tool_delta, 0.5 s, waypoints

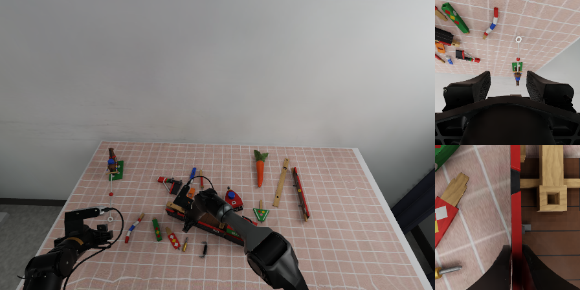R -114 847 431, -33 93 16, 38 -2 92, 7. L -373 674 309, -11 72 68, -99 -1 -16, 54. Camera 890, 0 71 70, 100 0 0

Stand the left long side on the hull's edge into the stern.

R491501497501497501493 L500500500500500500501
